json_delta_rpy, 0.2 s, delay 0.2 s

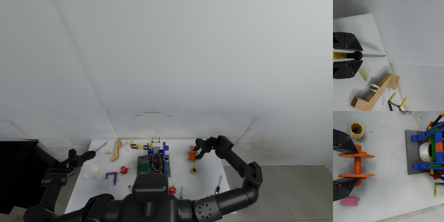R 433 -338 97, -1 42 -91, 100 -2 -2, 53. L 465 530 78, 72 -39 -58, -47 -88 0, 21. Camera -91 -56 1232, 67 -3 -74, -2 -100 2

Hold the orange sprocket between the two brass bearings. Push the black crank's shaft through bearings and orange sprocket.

{"right": {"position": {"x": 2.3, "y": 24.4, "z": 30.5}, "rotation": {"roll": -2.3, "pitch": -3.4, "yaw": 5.8}, "grip": 0.12}, "left": {"position": {"x": -4.7, "y": -31.6, "z": 19.8}, "rotation": {"roll": -1.2, "pitch": -1.2, "yaw": -5.9}, "grip": 0.00}}
